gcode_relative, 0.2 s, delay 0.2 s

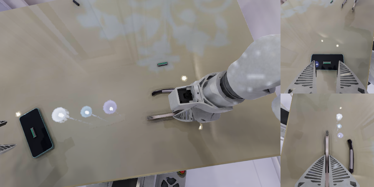R 500 -144 37, -11 32 -94, 94 33 1, 7. L 331 349 109, 36 -31 -88, -73 -69 -6, 71. Camera 393 -101 580, 27 15 -95, 19 -98 -10

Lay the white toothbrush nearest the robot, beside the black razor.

T1 G91 G1 X-0.6 Y-0.3 Z-0.4 A0.0 B0.0 C0.0 S0.0
T2 G91 G1 X0.0 Y0.0 Z0.0 A0.0 B0.0 C0.0 S72.0
